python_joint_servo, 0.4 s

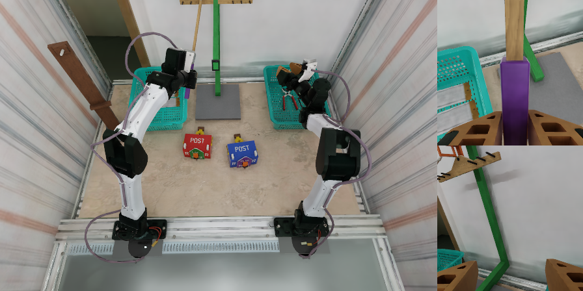R joints -4 106 66 50 -32 18, 540 -265 295, 88 45 14, 47 -86 -21, 51. L joints -22 115 116 -38 -5 -3, 538 112 263, 76 -21 -62, -27 -96 -2, 16. Camera -172 -3 950, 49 0 -87, -1 -100 -1
right.servo_j([-0.074, 1.847, 1.154, 0.867, -0.552, 0.307])
right.gripper.move(0.051)
left.servo_j([-0.375, 2.012, 2.026, -0.668, -0.081, -0.046])
left.gripper.move(0.016)

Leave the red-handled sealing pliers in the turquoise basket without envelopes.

right.servo_j([-0.047, 1.865, 1.220, 1.190, -0.673, 0.432])
right.gripper.move(0.050)
left.gripper.move(0.000)
